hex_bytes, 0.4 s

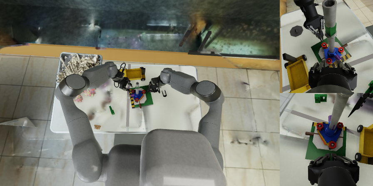R 85 1304 446, -36 93 -5, -33 -7 94, 9. L -50 1239 444, 47 87 -13, -34 5 -94, 37. Camera 1388, 1 95 31, 100 -1 0

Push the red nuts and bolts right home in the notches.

7FB7FE7FF800800800E837927C09306BC76793B94C
